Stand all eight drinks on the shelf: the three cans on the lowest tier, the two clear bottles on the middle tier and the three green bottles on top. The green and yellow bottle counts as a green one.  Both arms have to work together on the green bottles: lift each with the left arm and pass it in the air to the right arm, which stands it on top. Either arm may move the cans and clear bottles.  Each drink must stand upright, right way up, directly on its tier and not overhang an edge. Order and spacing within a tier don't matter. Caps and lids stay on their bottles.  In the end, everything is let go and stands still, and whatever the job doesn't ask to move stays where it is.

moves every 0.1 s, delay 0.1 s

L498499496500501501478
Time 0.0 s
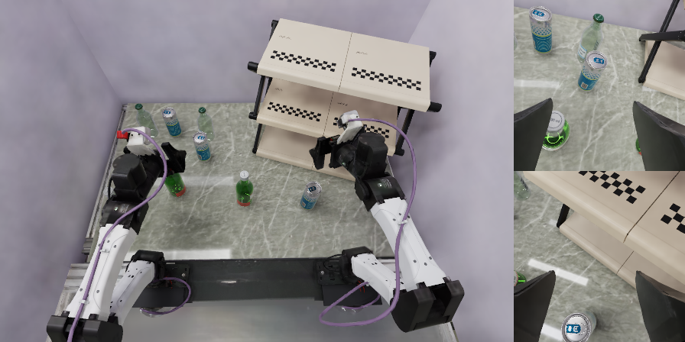C559 R555675380464533587593503537086 L440676373513521597595471493086

L496498493499503503478
L490499484497506506484
L485500478495509509500
L480501467493512513500
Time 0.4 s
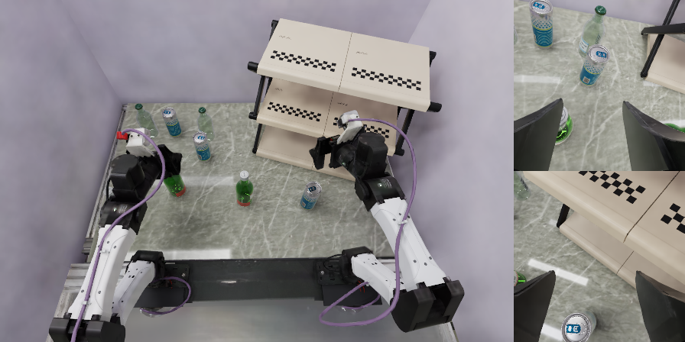C559 R555675380464533587593503537086 L439678372514524596596472493064

L481503459492516516500
L485518461488518517500
L489531466485520517500
L497543477483521515500
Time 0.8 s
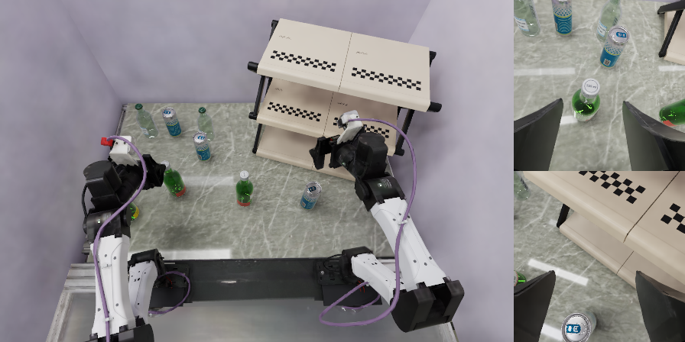C559 R555675380464533587593503537086 L428679361515533593598484490064

L499548486484519513500
L503539500489514511500
L505530510495509510500
L505520513498505507500
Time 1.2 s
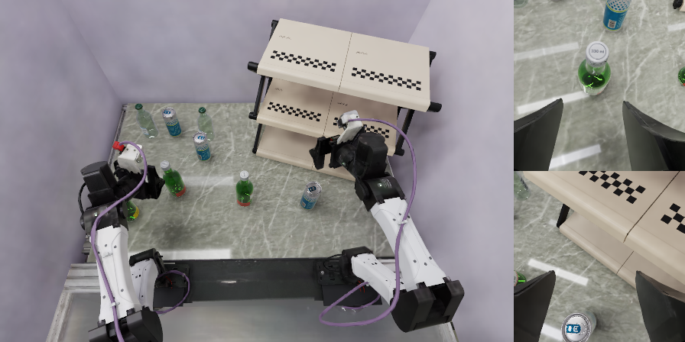C559 R555675380464533587593503537086 L427691358523549584597493478064

L502511514501503507500
L496500511504501506500
L496495508504501505500
L497495505504501503500
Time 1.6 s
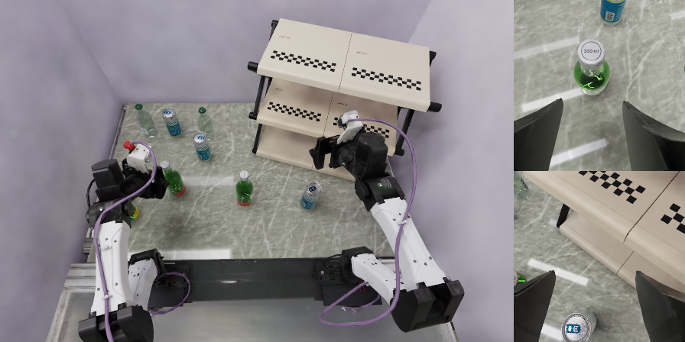C559 R555675380464533587593503537086 L428695360524551583597496475064

L498496504503501503500
L498496504503501503500
L499497503502501502500
L498497503502501502500
L498497503502501502500
L499497503502501502500
L499497503502501502500
L499497503502501502500
L498497503502501502500
L499497503502501502500
L499497503502501502500
L499496503502501502500
L498497503502501502500
L500501507502500502500
L501506510501500501500
L504511520
L506518528500499501500
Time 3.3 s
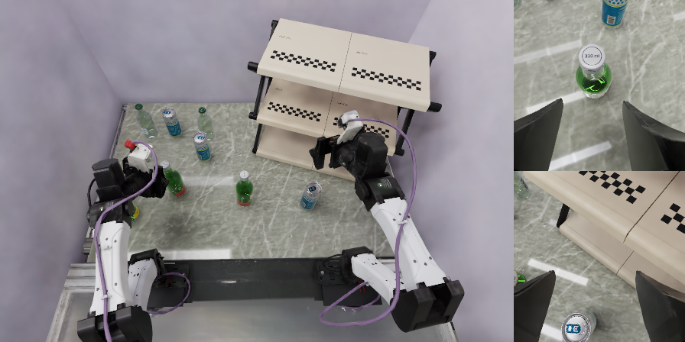C559 R555675380464533587593503537086 L428694361523550583597498474064

L507519533
L506516536503498502500
L503510534505497502500
L503507532506497502500
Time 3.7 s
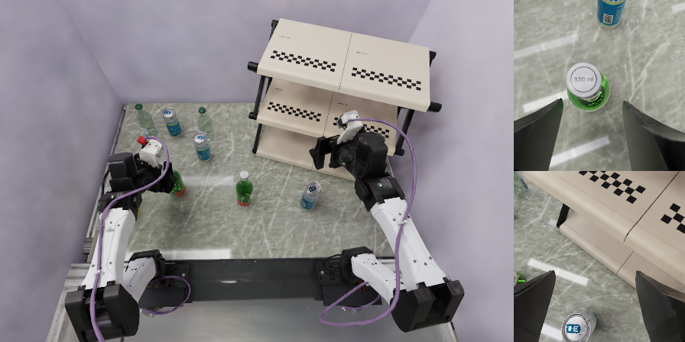C559 R555675380464533587593503537086 L432703369525554580596497472064

L502502526506497501500
L501500521505497501500
L499496514504498500460
L499493508504499500460
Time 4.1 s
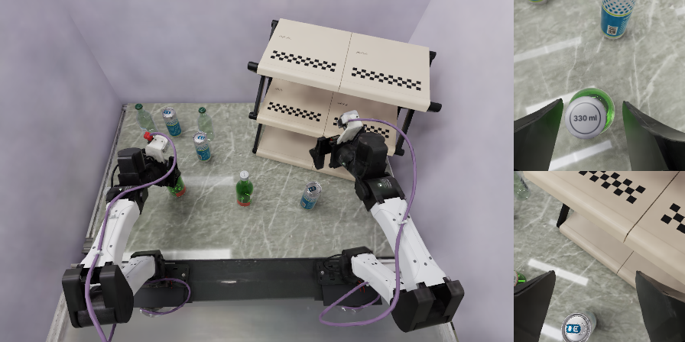C559 R555675380464533587593503537086 L433705375524553582596499473059

L499493505503499500460
L500493505503500500469
L500493505503500500469
L499493505503500500469
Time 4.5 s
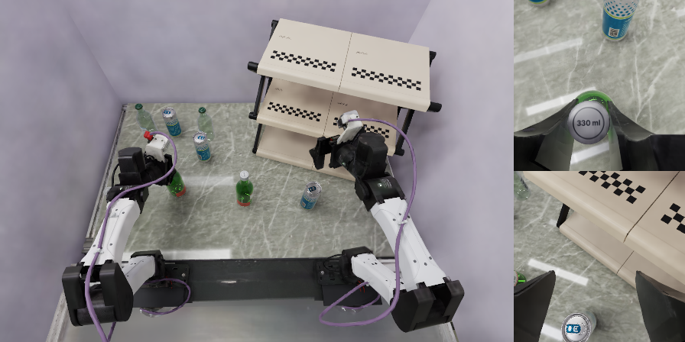C559 R555675380464533587593503537086 L433705376523553582596499473031

L499493505503500500490
L500492505503500500490
L501486510507500500490
L501480515510500500490
L500462520515500500490
L500443525519500501490
L502430524520501501490
L503418523522501501490
L515414515522505500490
L526418506520509500490
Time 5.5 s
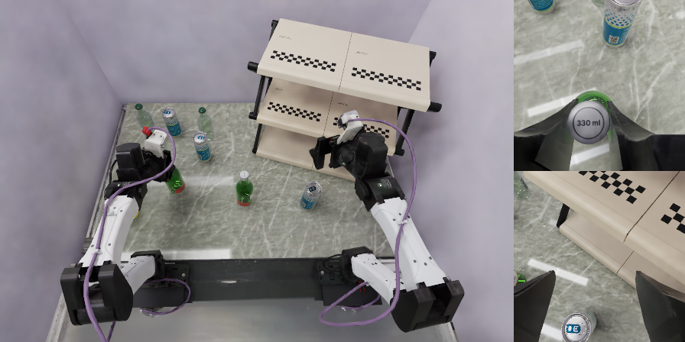C559 R555675380464533587593503537086 L433701377523552582596499474031

L543423491518514499490
L555425482516518498490
L561425477516520497490
L563424475516520495490
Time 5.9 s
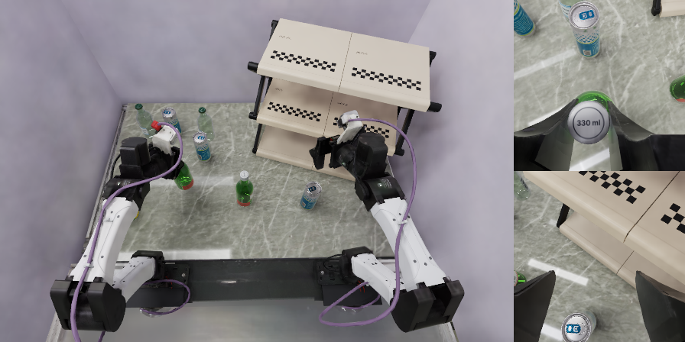C559 R555675380464533587593503537086 L446689373535549580591501459031

R497501497501498500500 L563427476515519495490
R494503494503496501500 L563430477513518494490
R489503487506492502500 L563431476513518493490
R484499482510488503500 L562431478512517491490
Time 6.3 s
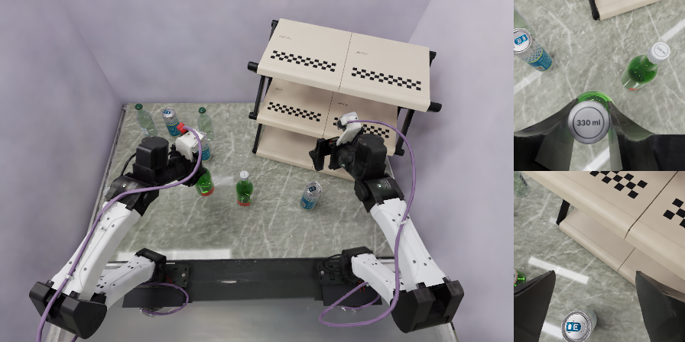C559 R555676379464534587593504537086 L464680363552549570580501440031

R479492476516484505500 L563433479512516490490
R474488473519481506500 L564433479511515490490
R472489471521479508500 L567432482512515489490
R472488471521478510500 L568431484511515487490
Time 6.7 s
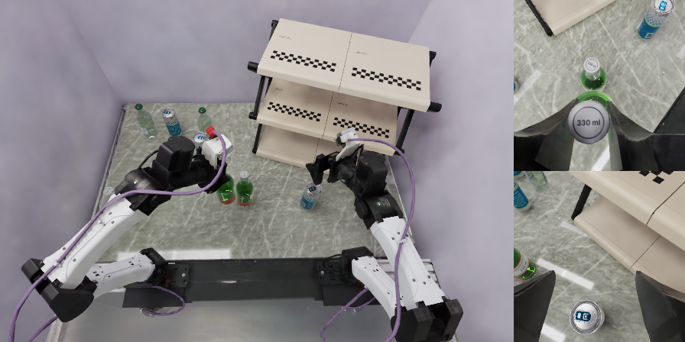C559 R552681372454528585589505546086 L483672352566550556565500424031

R468489468521477511500 L568432494512515486490
R465489465520476512500 L568434501512517486490
R462488461519475513500 L561438515513515486490
R459488458518474513500 L555441523513514486490
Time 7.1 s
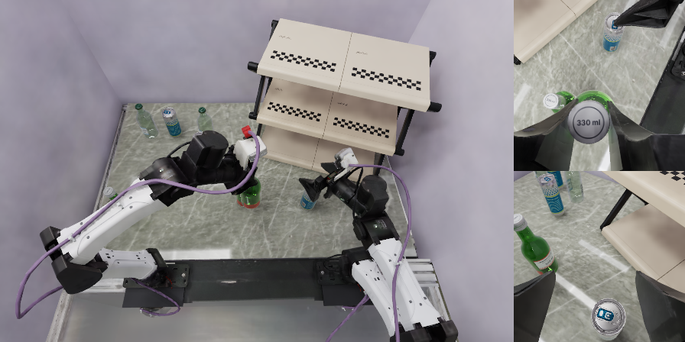C559 R544683361435508576576503565086 L505665347576551541548499412031

R460488460516477513500 L544444524513512486490
R461487462514479514500 L537443521513512485490
R464485473511484513500 L526443516513510485490
R467485484508489511500 L519442512513508485490
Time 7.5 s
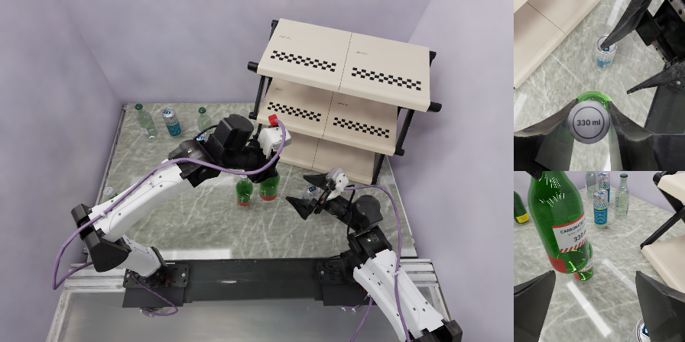C559 R531685348418493557557501582086 L518664353579551533539498408031

R469475502508496509500 L513443507513506486490
R470468515509500508500 L510445504512505486490
R471467524508504507500 L508446503512504486490
R472460526510505508500 L507448503512504486490
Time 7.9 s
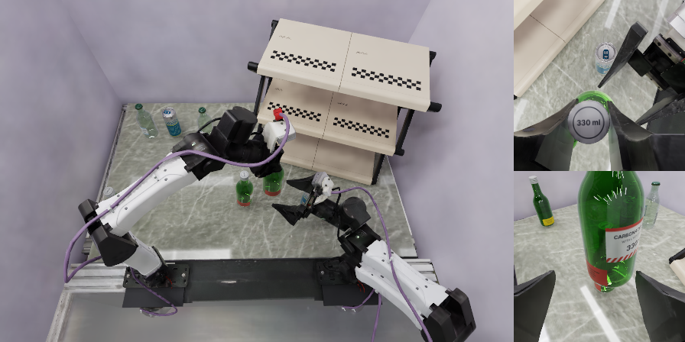C559 R520687346413491548548503588086 L520661354581550531536499407031

R473452524513505509500 L508448504512503486490
R475451522513504510500 L508448505512503486490
R478455519512503509500 L509446505512503485490
R481456517511503509500 L508446505512503485490
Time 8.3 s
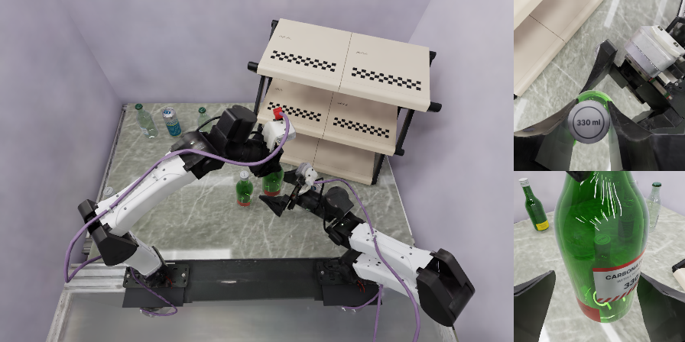C559 R511685352414491549549504587086 L519660354581551530536499407031

R485460513510503508500 L508446505512503486490
R489463509509502507500 L508447505512503486490
R494466506508502506460 L508447505512503486490
R497467504508502505460 L507448505512503486490
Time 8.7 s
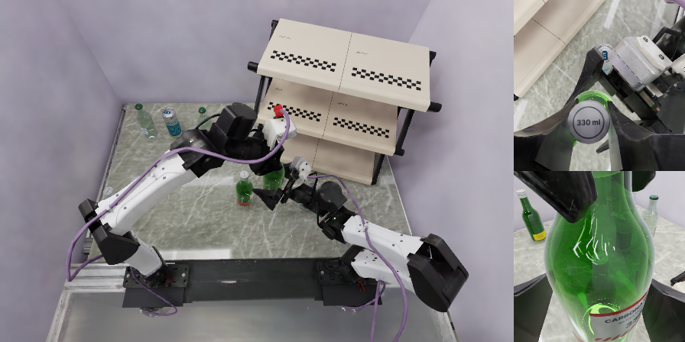C559 R507682355414488550550502586081 L520658354581550530535499407031

R497469502507501504460 L507448504511503486490
R496468499506499504460 L507448507512502486490
R497468499505499505460 L507447506512502486490
R497469498505499505460 L508448506512502486490
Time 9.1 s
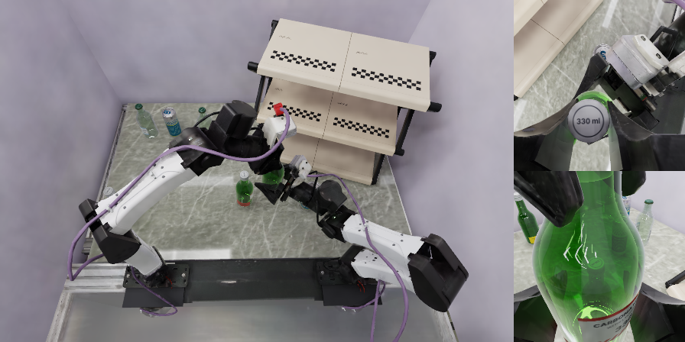C559 R507680357415487552552501585060 L519657353581551529535498406031

R497466498506499505490 L506459505510502489490
R497463498507499506490 L503469504507501493490
R497465498506499506490 L501478503505500495490
R497465497506498507490 L500487502503499498490
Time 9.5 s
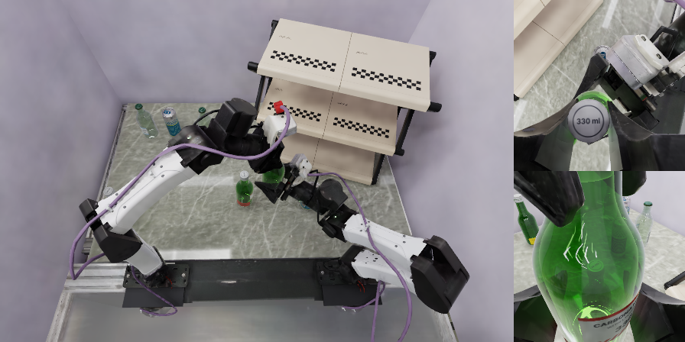C559 R507679357415487552552500585060 L519655353581551529535498406031

R497467497506498507490 L500488502503499498490
R498466498507498507490 L500487502503499497490
R498465498507499507490 L500486502504500497490
R498464498507499507490 L501485502504500497490
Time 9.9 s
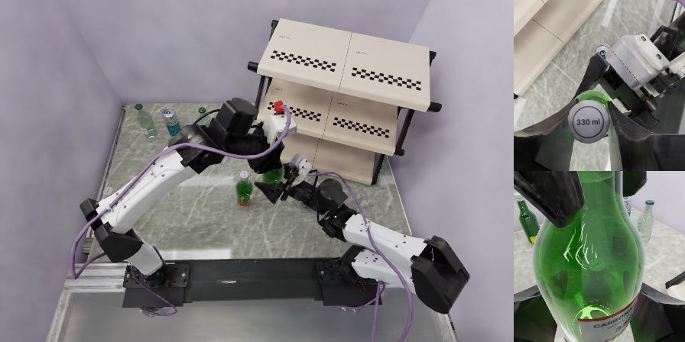C559 R507679356415488551551501586060 L519656353581551529535498406031

R498464499507499508490 L501485502504500497490
R498464499507499508490 L501485502504500497490
R498463499507499508490 L501484503504500496490
R498463499508500508490 L501484503505500496490
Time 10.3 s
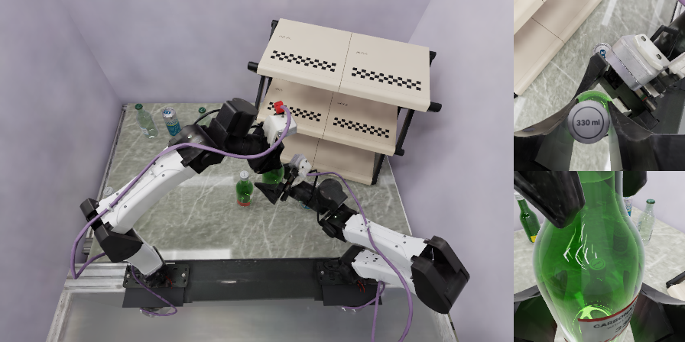C559 R507680356415489551551501586060 L519656353580552529535497407031

R498463499508499508490 L501484503505500496490
R498463499508499508490 L501484502505500496490
R498463499508500508490 L501484502505500496490
R498463499508500508490 L501484502505500496490
R498463499508500508490 L501484503505500496490
R500500500500500500490 L500500500500500500490
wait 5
R500492500502500502490 L500499500500500500525
R500485500504500504490 L500499500500500500525
R500475501507500507490 L500500500500500500524
R500458501512501511490
R500443501516501515490
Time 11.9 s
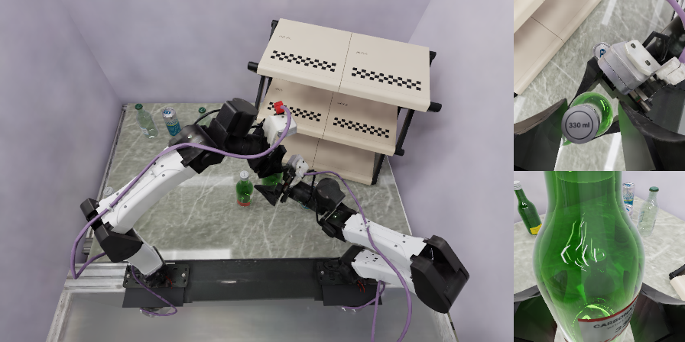C559 R507683356414494551551502586060 L519656353580552529536497407055

R500432501519501518490 L500501500
R500431500519501519490 L494495498
R500430500519500519490 L488490496501501499500
R506435500518500517490 L479484492
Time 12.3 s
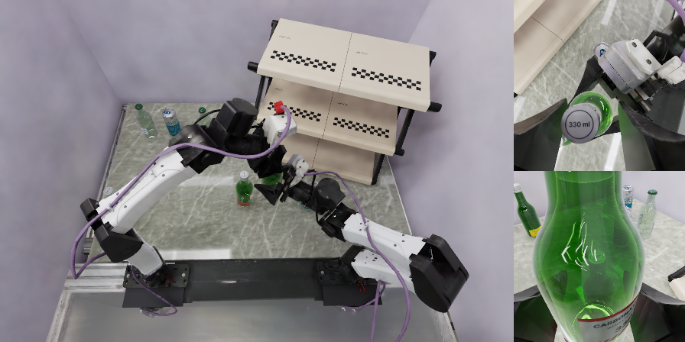C559 R507682356415492551551502586060 L519656353580552529536497407055

R511440500517499515490 L470477488502502499500
R522445500516499513490 L463473485502502499500
R531448500515499512490 L461471483502502499500
R535436502516500511490 L463488486501500500500
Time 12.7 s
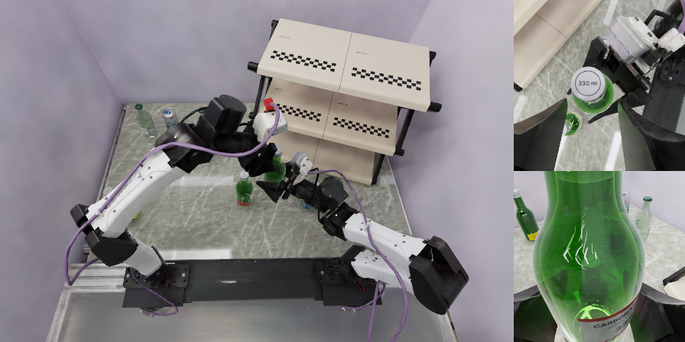C559 R508680358415490551551501586060 L514653352580552530536498407055

R532431504515501509490 L465507490500498501500
R530425508513502506490 L463527494499494502509
R530415513512504505490 L461539498498491502509
R533404517512506505490 L461542503500488500506
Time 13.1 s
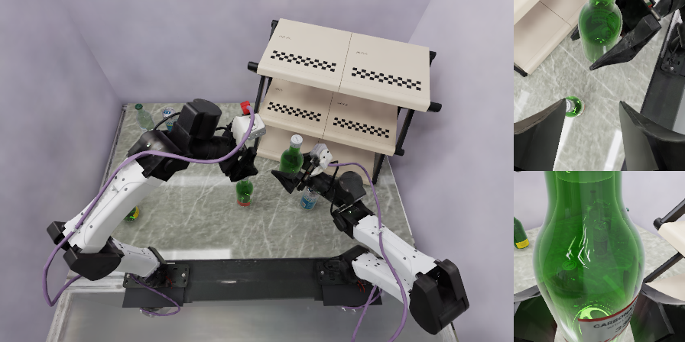C559 R521671363419485556557499582060 L500653348579552533540498408060

R535402517512508504490 L462541507502486498500
R534404514511508503490 L469544510504485497500
R533409512510509502490 L477547513504485497500
R533413510508509502490 L485552517504485497500
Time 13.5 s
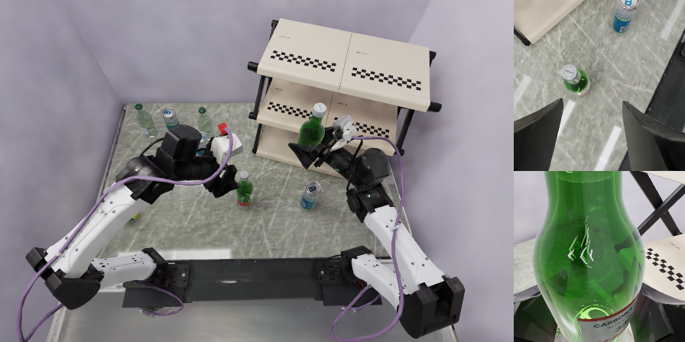C559 R531652371425482563565496576060 L489667348574554541549498413064

R534416509507510501490 L487554520504485497500
R537416506507511501490 L491548523504485496500
R538414503508511501490 L494540523504486496500
R540416502508512501490 L505526523504490496500
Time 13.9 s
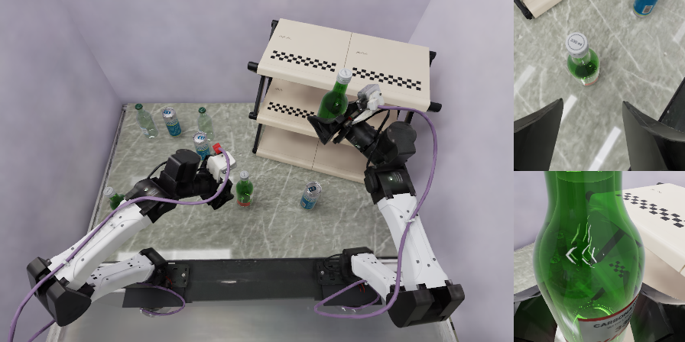C559 R543631378434483573575496566060 L483689350568554550560499420064

R541418502508512501490 L512520523504494496500
R543426509508513500490 L514512520503496497500
R545433516507513500490 L513510516502497498500
R544444526507513500490 L508502510501498498500
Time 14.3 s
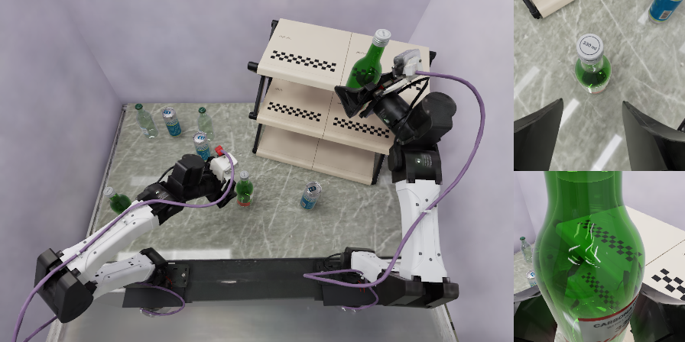C559 R557612384446482582584495554060 L485695355566552555564500423064

R543452533507512500490 L505495506
R537459534508511500490 L503495503
R532461533510511499490 L502497503
R517460527513508499490 L502497503
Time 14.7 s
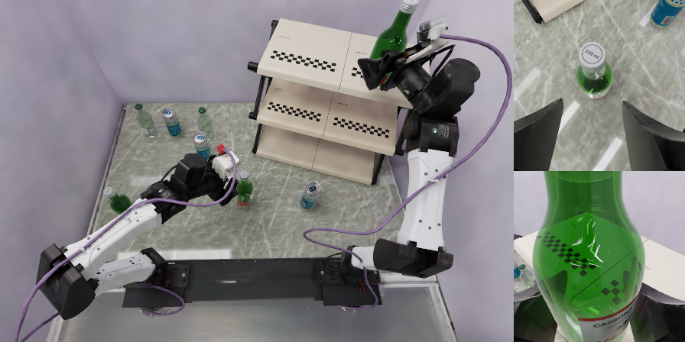C559 R571607399456486589590498544060 L486695356566551556564500424064

R505456522517506498490 L502497503
R495461520518504497490 L502497503
R487466520519502497490 L502497503
R487470516519502496490 L502497502
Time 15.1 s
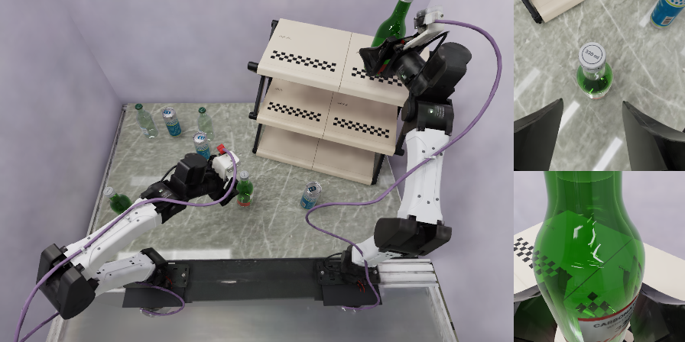C559 R574610411461489591592501540060 L486695356566551556565500424064

R491472512520502497490 L501497501
R497477504519503497490 L500498501
R499482500517503497490
R499491497512503498490
